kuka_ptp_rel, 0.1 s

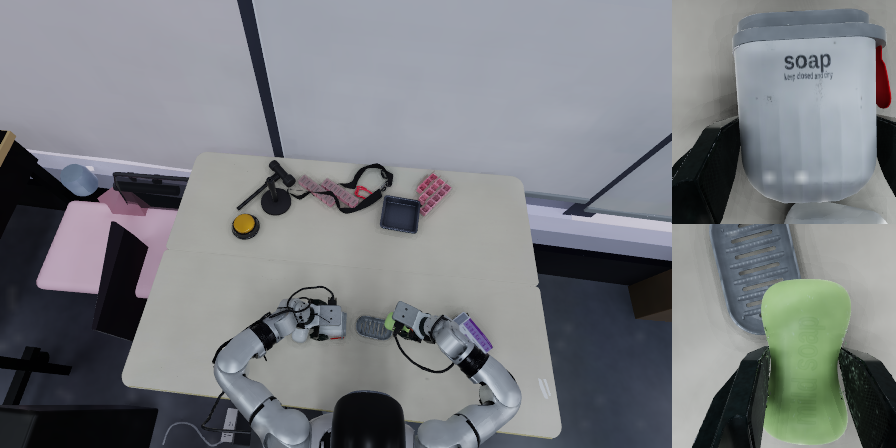R joints -54 -63 47 -17 44 59 35, 275 -112 48, 17 46 -87, 93 -38 -2, 38. L joints -67 63 -74 -3 -35 25 -48, 271 89 23, -1 -50 -87, -100 1 1, 68. Camera 71 57 1116, 42 2 -91, 6 -100 0

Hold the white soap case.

R: PTP_REL {A1 -1.42, A2 1.83, A3 1.07, A4 0.18, A5 -0.48, A6 0.69, A7 0.24}
R: GRIP(0.0)
L: GRIP(27.6)
